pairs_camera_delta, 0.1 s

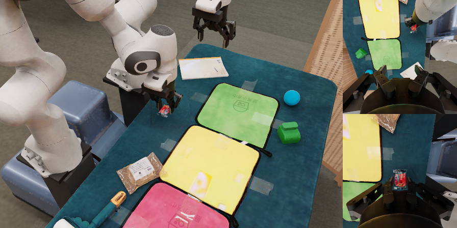R -22 -24 1141, 1 69 72, -90 -31 31, 39. L 145 -251 1063, 2 68 74, -86 -37 36, 85. Camera 904, 0 -69 -72

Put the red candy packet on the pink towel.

R: position x=-6 y=+2 z=-5 rotation rx=-0.2 ry=-1.1 rz=+0.1 grip=-39
